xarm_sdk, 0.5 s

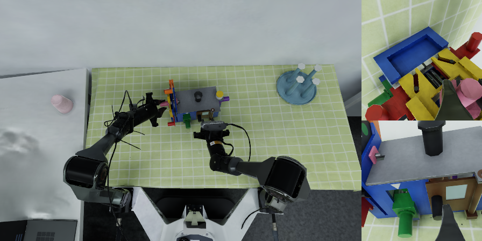R 301 -64 105, 86 15 -50, 9 -99 -14, 33. L 381 131 116, 59 -50 -63, 77 11 63, 28. Camera -4 -1 999, 33 5 -94, 0 -100 -6
right.set_servo_cartesian([300.5, -63.7, 104.7, -164.4, -59.1, -8.2])
right.set_gripper_position(277)
left.set_servo_cartesian([380.6, 130.8, 116.4, 135.0, 26.6, 74.2])
left.set_gripper_position(239)

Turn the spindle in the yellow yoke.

right.set_servo_cartesian([300.5, -63.8, 104.6, -164.5, -59.1, -8.2])
right.set_gripper_position(271)
left.set_servo_cartesian([381.2, 130.5, 118.5, 143.6, 30.2, 77.9])
left.set_gripper_position(236)
